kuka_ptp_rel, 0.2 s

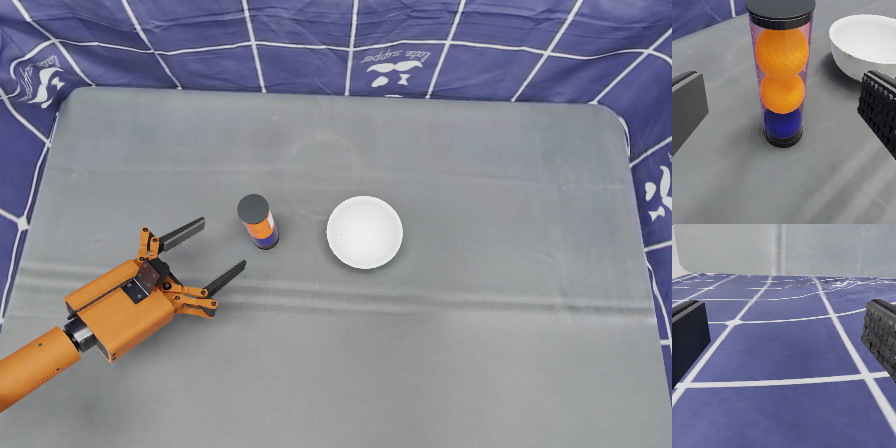R joints 57 97 -82 -99 1 -47 101, 389 -376 462, 2 0 -100, 100 -1 2, 73. L joints -72 -87 94 -111 -54 48 62, 463 234 116, 64 -64 -43, -71 -70 -1, 73. Camera 285 90 723, 32 -1 -95, -1 -100 1

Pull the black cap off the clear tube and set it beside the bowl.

L: PTP_REL {A1 -1.32, A2 -4.72, A3 2.16, A4 8.53, A5 -2.45, A6 -10.47, A7 7.18}
